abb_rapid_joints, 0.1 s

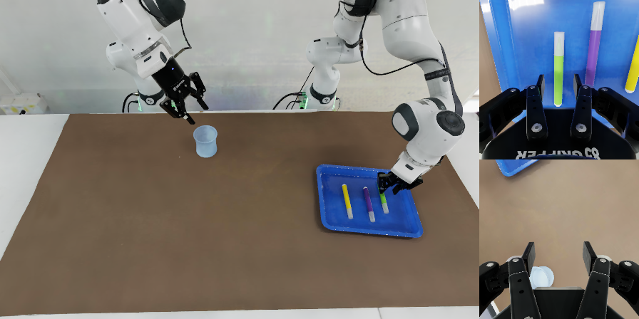R joints 21 -20 1 -127 29 129 -43, 477 -129 324, 22 49 -84, 81 -58 -12, 60. L joints -2 14 7 -115 -2 129 16, 586 504 57, -2 0 -100, -11 -99 0, 43. Camera 1050 -31 878, -59 2 -80, 3 100 1
T_ROB_R: MoveAbsJ [21.3,-20.5,1.0,-126.5,28.6,128.9,-43.2], vmax, fine, tool0;
T_ROB_R: g_MoveTo 60.2;
T_ROB_L: MoveAbsJ [-2.2,14.3,6.8,-115.1,-2.1,129.2,15.6], vmax, fine, tool0;
T_ROB_L: g_MoveTo 42.6;

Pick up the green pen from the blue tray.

T_ROB_R: MoveAbsJ [21.8,-21.7,1.2,-127.9,29.7,130.3,-43.6], vmax, fine, tool0;
T_ROB_R: g_MoveTo 59.7;
T_ROB_L: MoveAbsJ [-2.0,14.1,6.8,-115.7,-2.4,130.5,16.6], vmax, fine, tool0;
T_ROB_L: g_MoveTo 42.3;
